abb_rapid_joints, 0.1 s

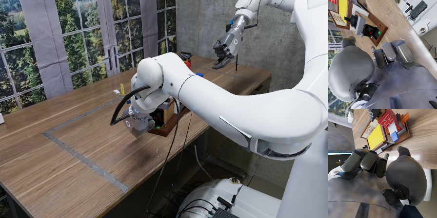R joints -46 -73 -5 -134 -109 62 -41, 392 -153 187, 70 16 -69, 24 -97 2, 35, tips -71 -138 230, -68 -182 230, -38 -144 129, -10 -143 128, 2 -156 117. L joints 76 54 -21 -119 -62 63 -5, 439 276 131, 14 -95 -28, 22 30 -93, 57, tips -71 130 225, -70 199 225, -30 148 125, -9 148 127, 6 160 114. Camera -58 863 550, 51 -71 -48, -81 -58 0
T_ROB_R: MoveAbsJ [-46.3,-72.7,-4.9,-134.2,-108.6,62.0,-41.2], vmax, fine, tool0;
T_ROB_R: g_MoveTo 34.9;
T_ROB_R: Set_thumb [-70.9,-137.5,229.8];
T_ROB_R: Set_index [-68.3,-182.5,229.7];
T_ROB_R: Set_middle [-38.3,-143.6,128.7];
T_ROB_R: Set_ring [-10.5,-143.2,128.4];
T_ROB_R: Set_little [1.7,-156.0,117.0];
T_ROB_L: MoveAbsJ [76.3,53.7,-21.1,-118.8,-61.5,63.4,-4.8], vmax, fine, tool0;
T_ROB_L: g_MoveTo 56.8;
T_ROB_L: Set_thumb [-71.1,130.3,224.5];
T_ROB_L: Set_index [-70.0,198.6,224.7];
T_ROB_L: Set_middle [-30.3,148.4,124.6];
T_ROB_L: Set_ring [-9.0,148.2,127.0];
T_ROB_L: Set_little [6.5,159.9,113.7];

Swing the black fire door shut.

Stop;
